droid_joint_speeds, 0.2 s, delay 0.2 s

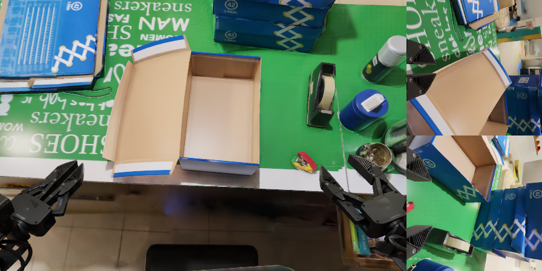R joints 54 -19 -39 -155 -33 38 25, 320 -287 186, 81 33 -48, 38 -93 0, 65. L joints 47 4 34 -145 10 26 -45, 308 302 130, 82 -35 -45, -40 -92 -1, 13. Camera 161 -2 797, 34 1 -94, 3 -100 0

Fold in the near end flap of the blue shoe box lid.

[-0.04, -0.10, 0.22, -0.05, -0.07, 0.02, -0.35, 0.37, 0.21, 0.09, -0.20, 0.04, 0.10, -0.28, 0.30, 0.88]
